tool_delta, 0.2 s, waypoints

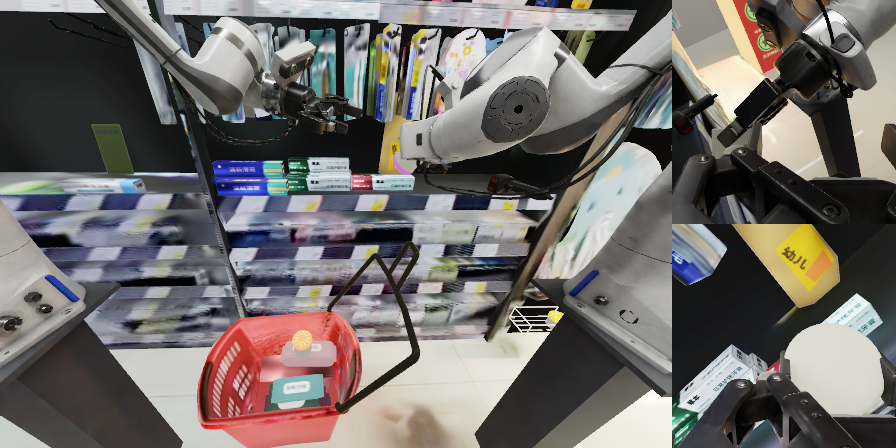R 212 112 608, 1 32 95, 74 63 -22, 60. L 43 30 539, 91 25 -33, -40 31 -86, 88. Camera 268, 1 48 88, 100 -1 0

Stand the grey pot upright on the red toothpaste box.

R485455431517504533460 L480480526499495512500
